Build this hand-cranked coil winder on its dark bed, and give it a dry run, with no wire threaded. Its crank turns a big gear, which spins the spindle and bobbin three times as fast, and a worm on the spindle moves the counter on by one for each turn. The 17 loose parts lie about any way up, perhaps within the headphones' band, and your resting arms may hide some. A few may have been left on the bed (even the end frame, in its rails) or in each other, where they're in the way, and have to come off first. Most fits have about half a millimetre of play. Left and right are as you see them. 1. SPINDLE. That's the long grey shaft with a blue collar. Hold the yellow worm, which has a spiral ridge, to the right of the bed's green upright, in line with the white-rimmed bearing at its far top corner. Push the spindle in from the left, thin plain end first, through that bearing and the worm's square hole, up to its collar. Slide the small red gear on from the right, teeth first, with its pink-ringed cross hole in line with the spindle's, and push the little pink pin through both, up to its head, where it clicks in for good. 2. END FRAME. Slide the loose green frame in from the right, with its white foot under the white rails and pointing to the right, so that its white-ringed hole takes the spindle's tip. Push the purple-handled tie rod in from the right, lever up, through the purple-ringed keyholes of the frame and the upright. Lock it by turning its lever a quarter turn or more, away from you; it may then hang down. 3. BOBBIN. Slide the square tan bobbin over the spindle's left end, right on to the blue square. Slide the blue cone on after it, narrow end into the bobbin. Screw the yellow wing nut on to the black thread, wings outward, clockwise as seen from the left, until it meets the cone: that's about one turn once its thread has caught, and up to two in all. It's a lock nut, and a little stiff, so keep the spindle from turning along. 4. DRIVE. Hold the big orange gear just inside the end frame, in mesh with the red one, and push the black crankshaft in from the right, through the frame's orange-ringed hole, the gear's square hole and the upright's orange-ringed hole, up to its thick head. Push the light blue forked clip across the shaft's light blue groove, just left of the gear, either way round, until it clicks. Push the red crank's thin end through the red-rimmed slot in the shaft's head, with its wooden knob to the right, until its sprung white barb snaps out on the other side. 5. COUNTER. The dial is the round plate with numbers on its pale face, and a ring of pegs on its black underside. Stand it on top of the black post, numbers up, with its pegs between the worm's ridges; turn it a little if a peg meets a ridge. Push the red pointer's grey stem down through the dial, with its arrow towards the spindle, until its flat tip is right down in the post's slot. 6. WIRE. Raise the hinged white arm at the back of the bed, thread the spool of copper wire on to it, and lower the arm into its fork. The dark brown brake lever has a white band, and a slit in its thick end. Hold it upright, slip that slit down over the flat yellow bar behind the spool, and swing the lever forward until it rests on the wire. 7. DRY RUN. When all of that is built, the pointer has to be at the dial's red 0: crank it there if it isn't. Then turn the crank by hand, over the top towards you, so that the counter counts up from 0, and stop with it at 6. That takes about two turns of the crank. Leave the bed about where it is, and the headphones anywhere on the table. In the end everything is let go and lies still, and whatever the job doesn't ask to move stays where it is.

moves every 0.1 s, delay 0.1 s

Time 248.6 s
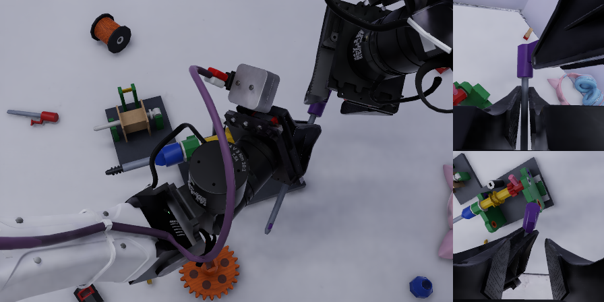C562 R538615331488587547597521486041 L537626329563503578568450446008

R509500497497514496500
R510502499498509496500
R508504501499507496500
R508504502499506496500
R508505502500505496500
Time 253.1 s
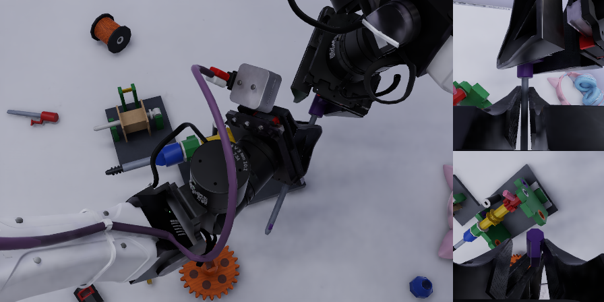C562 R537625336496589545593520470035 L538626329563503577568450446008

R505506503
R504505502
R502503501
hold
hold
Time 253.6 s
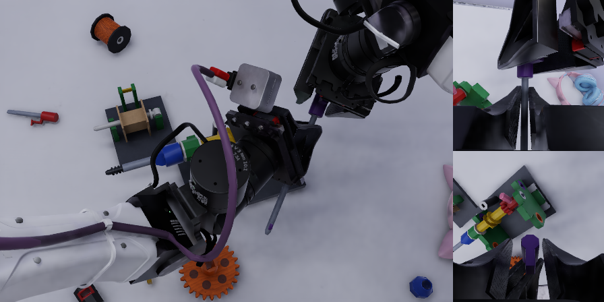C562 R539626337496589544593519469035 L538626329563503577568450446008

hold
hold
hold
R501499499500500501465
R501499499500500501465
R500499499500500501478
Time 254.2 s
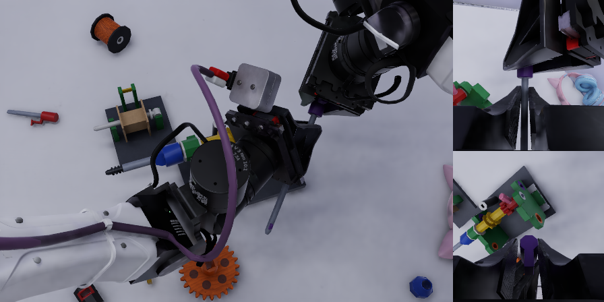C562 R539627337496590544593519469020 L537626329563504578568450447008

R499497500500500501483
R499497500500500501483
R499497500500500501483
R499497500
R499497500
R499498500
R499497500
R499497500
R499498500
R499497500
R499498500
R499498500
R499498500
R499498501
R499498500
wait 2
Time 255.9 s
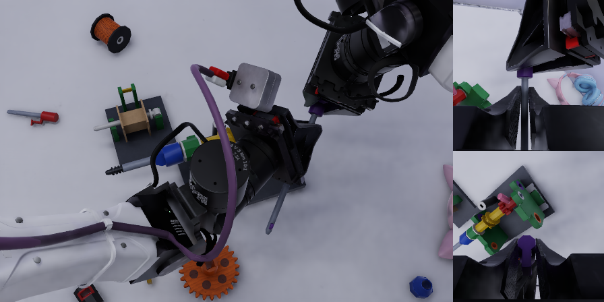C562 R539626337496590544593519469018 L538626329563503577568450446008

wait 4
L499501500500500500518
L499501500500500500517
L500501500500500500516
R502500502 L498502502
R503500502 L497503503
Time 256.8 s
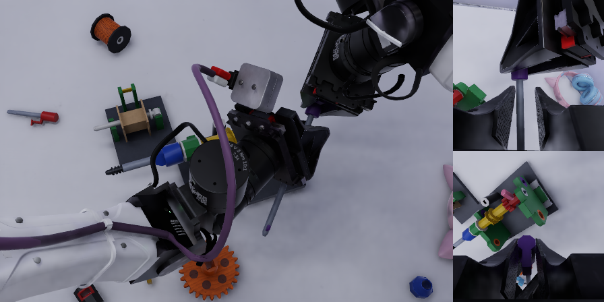C562 R538626337493590543593521470018 L538626328565502576567450445024

R503500502 L497503503
R503500502 L497503503
R503500502 L497503502
R503500503 L497503502
R503500502 L498503502
R502500501 L498503502
L498503501
